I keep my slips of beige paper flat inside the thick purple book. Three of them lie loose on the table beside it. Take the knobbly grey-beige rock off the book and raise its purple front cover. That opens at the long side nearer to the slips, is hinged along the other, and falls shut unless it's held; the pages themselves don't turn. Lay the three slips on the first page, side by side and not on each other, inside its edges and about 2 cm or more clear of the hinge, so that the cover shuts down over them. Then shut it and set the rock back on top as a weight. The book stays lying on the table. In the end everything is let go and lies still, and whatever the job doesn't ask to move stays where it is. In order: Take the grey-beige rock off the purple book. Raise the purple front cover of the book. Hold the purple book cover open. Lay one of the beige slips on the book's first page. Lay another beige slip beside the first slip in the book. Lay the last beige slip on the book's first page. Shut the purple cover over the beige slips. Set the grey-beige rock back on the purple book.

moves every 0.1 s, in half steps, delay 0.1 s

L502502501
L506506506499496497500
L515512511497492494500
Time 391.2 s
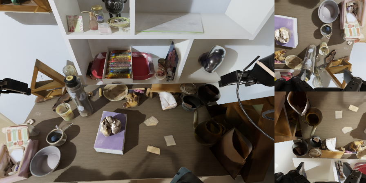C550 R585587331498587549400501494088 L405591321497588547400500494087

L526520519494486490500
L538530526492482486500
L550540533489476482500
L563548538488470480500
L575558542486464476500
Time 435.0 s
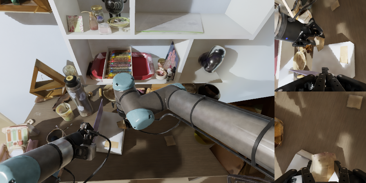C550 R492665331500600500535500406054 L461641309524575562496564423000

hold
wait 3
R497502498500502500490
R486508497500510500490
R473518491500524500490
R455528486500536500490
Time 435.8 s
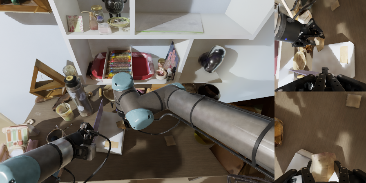C550 R491664331500600500533500406054 L461641309524575562496564423000

R442540481500550500490
R430546477500558500490
R428550473500562500490
R429550471500560500490
R437544474500554500490
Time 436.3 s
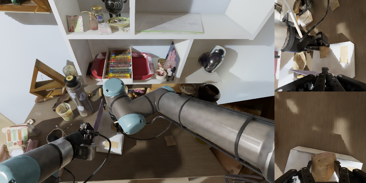C550 R482670328500600500506500400054 L461641309524575562496564423000

R453536478500542500490
R468524484500528500490
R482516492500516500490
R491510495500508500490
R497506498
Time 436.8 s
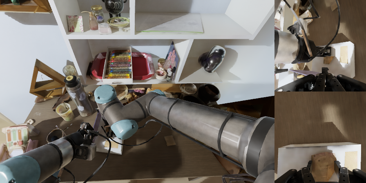C550 R476674325500600500488500401054 L461641309524575562496564423000

R498506499
R498504499
R500504500
hold
hold
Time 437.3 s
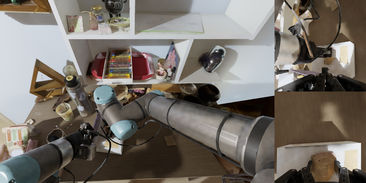C550 R475675325500600500488500401054 L461641309524575562496564423000

hold
R500500500500500500514
R500500500500500500513
R500490500500500500513
R500480500500500500513
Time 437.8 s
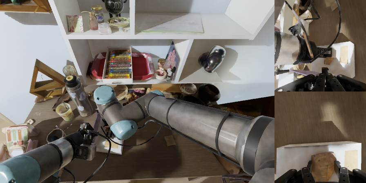C550 R475675325500600500488500401060 L461641309524575562496564423000

R507470499500500500507
R512460500
R519456499
R516462500
R513472501
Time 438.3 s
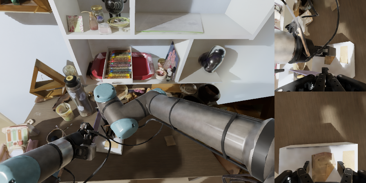C550 R477671324500600500488500401067 L461641309524575562496564423000

R507482499
R504488500
R502492501
R502494501
R502496501
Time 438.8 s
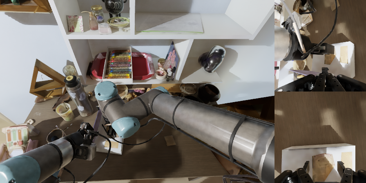C550 R478669324500600500488500401067 L461641309524575562496564423000

hold
hold
hold
R507502504
R529510510500496500500
R562518521500494500500
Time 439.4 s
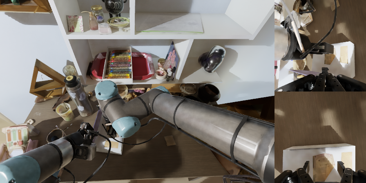C550 R479668325500600500488500401067 L461641309524575562496564423000

R602530530500488500500
R643540535500484500500
R678550534500480500500
R706558526500478500500
R722564513500476500500
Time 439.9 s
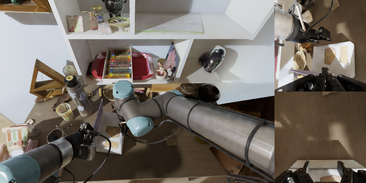C550 R498673330500600500495500400067 L461641309524575562496564423000

R730568494500474500500
R729568477500472500500
R718568460498472499500
R700564447498474499500
R675560438498476499500
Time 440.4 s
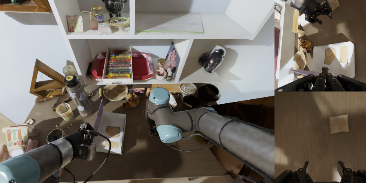C550 R535684328500600500511500401067 L461641309524575562496564423000

R646552437500480500500
R615544443500482500500
R581532454500488500500
R550522468500492500500
R527514481
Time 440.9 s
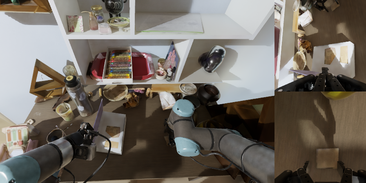C550 R551690320500600500518500402067 L461641309524575562496564423000

R513508489
R506504494
R502502497
hold
hold
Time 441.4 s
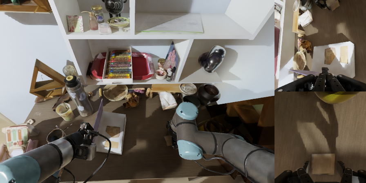C550 R553691319500600500519500402067 L461641309524575562496564423000

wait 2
R500502500
R500504500
R500506500
R501508498
R501510498
R501508498
R501506498
hold
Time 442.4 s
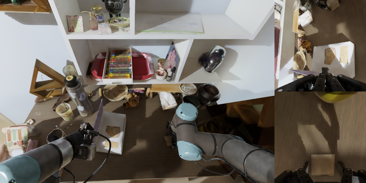C550 R553692319500600500519500402067 L461641309524575562496564423000

hold
hold
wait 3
R500500500500500500485
R500500500500500500485
R500500500500500500485
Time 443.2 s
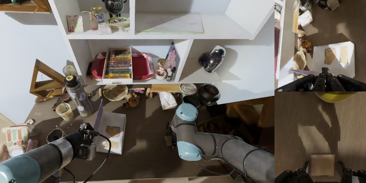C550 R553692319500600500519500402067 L461641309524575562496564423000

hold
R500494500
R500488500
R500488500
R499488502
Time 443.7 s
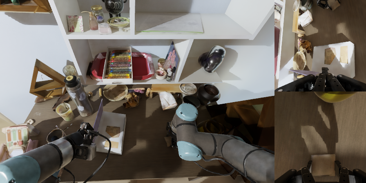C550 R553692318500600500519500402055 L461641309524575562496564423000

R501492503
R501494503
R501496503
R501496503
hold
hold
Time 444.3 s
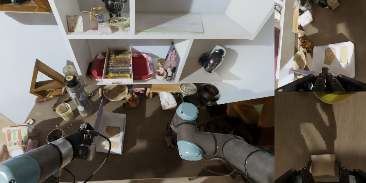C550 R553691319500600500519500402055 L461641309524575562496564423000

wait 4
R491496508
R465482533
R424464565500498500500
R370442597500496500500
R313422615500492500500
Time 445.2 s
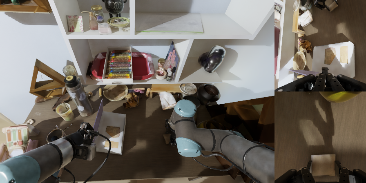C550 R548687324500600500520500402055 L461641309524575562496564423000

R261408618500492500500
R300426587500494500500
R277426570498494499500
R270428545498494499500
R273432528498494499500
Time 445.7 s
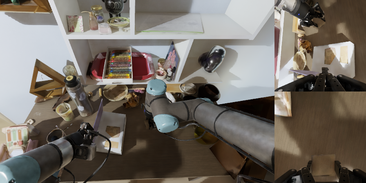C550 R513674340500600500524500403055 L461641309524575562496564423000

R308444515
R365462504
R418478499
R455490498
R479498497
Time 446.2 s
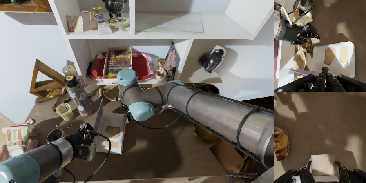C550 R493668341500600500525500403055 L461641309524575562496564423000

R489500499
R497502498
hold
hold
R504502500
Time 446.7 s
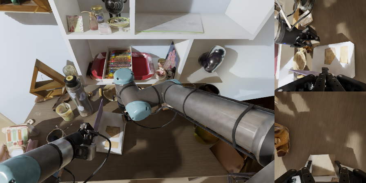C550 R492668341501600500525500403055 L461641309524575562496564423000

hold
hold
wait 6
R491500500502504501500
R476508502500516500500
R451518505500534500500
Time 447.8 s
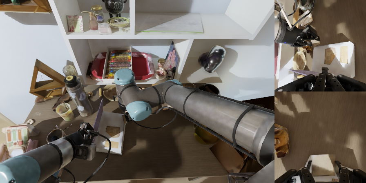C550 R492668341500600500524500403055 L461641309524575562496564423000

R430530506500550500500
R416538506500560500500
R413540504500562500500
R428534501500552500500
R447526500500536500500
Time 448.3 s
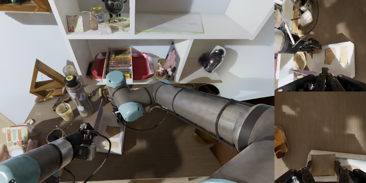C550 R482673342500600500497500400055 L461641309524575562496564423000

R468516500500522500500
R482510499500512500500
R491506500
R494504499
R496504500
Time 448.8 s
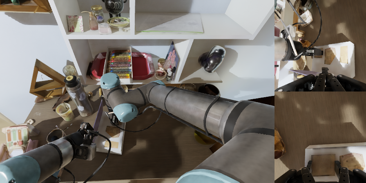C550 R478674342500600500488500401055 L461641309524575562496564423000

R497502501
hold
hold
hold
R500500500500500500533
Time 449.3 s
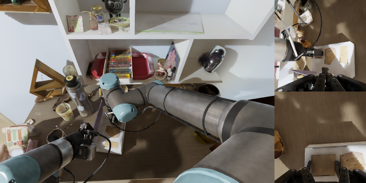C550 R478675342500600500487500401055 L461641309524575562496564423000

R501500498500500500533
R501490498500500500533
R501480498500500500533
R507470499500500500520
R512460500
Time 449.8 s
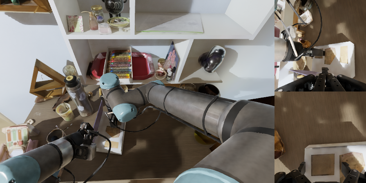C550 R478673341501600500488500401088 L461641309524575562496564423000

R519456499
R519464499
R513474501
R509482500
R504490500
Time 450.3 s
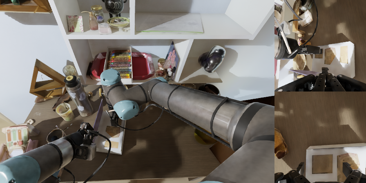C550 R480669341501600500488500401087 L461641309524575562496564423000

R504494500
R502496501
R502496501
hold
hold
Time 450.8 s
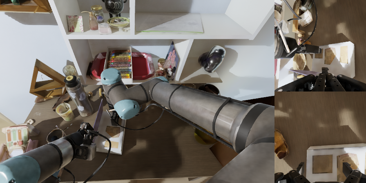C550 R480668341500600500487500401087 L461641309524575562496564423000

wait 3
R521490503
R580462508500506500500
R661426508500512500500
R742394494500520500500
R712408491500518500500
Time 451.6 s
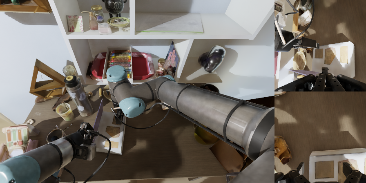C550 R496661342500600500483500401087 L461641309524575562496564423000

R748400463500522500500
R761406432500526500500
R708428436500522500500
R707438414500522500500
R678452408500520500500
